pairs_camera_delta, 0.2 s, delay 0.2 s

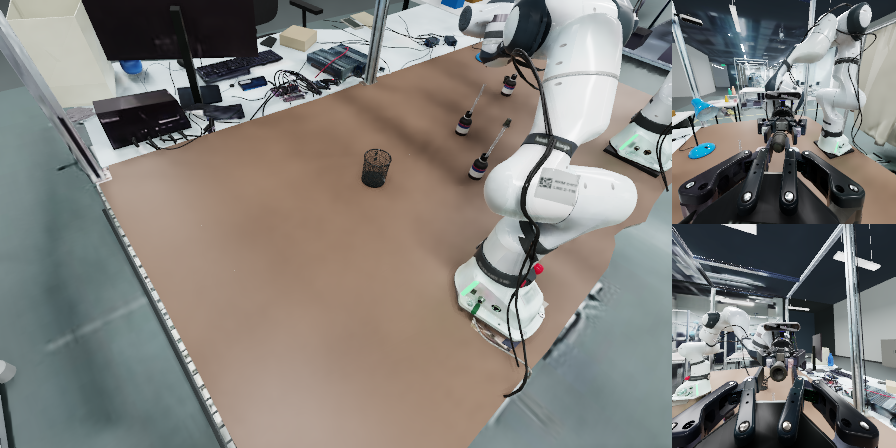R 739 -667 1161, -91 11 -41, -35 -74 58, 47. L 709 -662 1151, 91 -10 41, 35 73 -59, 21. Camera 755, 8 -64 -76

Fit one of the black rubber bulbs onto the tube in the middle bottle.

R: position x=+31 y=-11 z=+16 rotation rx=+0.0 ry=+0.1 rz=-0.1 | L: position x=-29 y=+7 z=-12 rotation rx=-0.2 ry=-0.7 rz=+0.3 grip=-21
